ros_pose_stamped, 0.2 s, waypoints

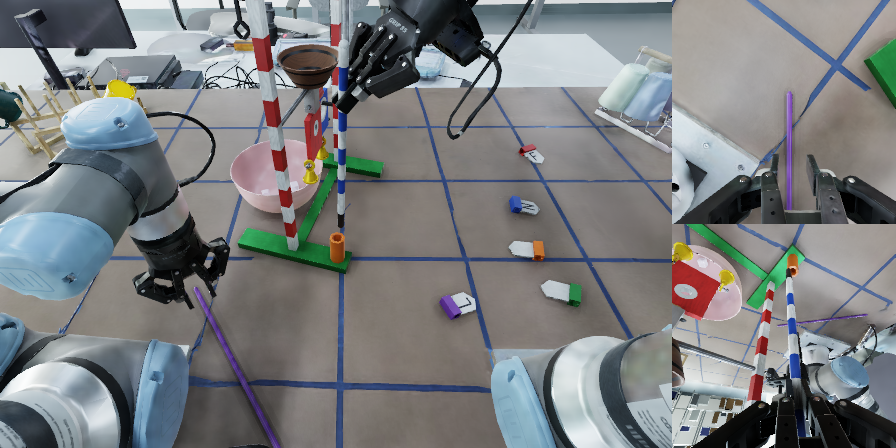R 307 -6 344, -25 66 -71, -91 -41 -5, 12. L 177 226 79, 0 0 -100, 59 -81 0, 32. Camera -133 -7 579, 68 2 -73, 2 -100 -2
right_pose: {position: {x: 0.3067, y: -0.0062, z: 0.3441}, orientation: {x: -0.781, y: 0.494, z: 0.307, w: 0.228}}
right_gripper: {position: 0.0121}
left_pose: {position: {x: 0.1772, y: 0.2256, z: 0.0790}, orientation: {x: 0.951, y: 0.308, z: -0.001, w: 0.001}}
left_gripper: {position: 0.0323}

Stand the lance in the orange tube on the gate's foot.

right_pose: {position: {x: 0.3048, y: 0.0026, z: 0.3399}, orientation: {x: -0.761, y: 0.524, z: 0.318, w: 0.214}}
right_gripper: {position: 0.0000}
left_pose: {position: {x: 0.1764, y: 0.2261, z: 0.0781}, orientation: {x: 0.951, y: 0.308, z: -0.003, w: 0.000}}
left_gripper: {position: 0.0324}
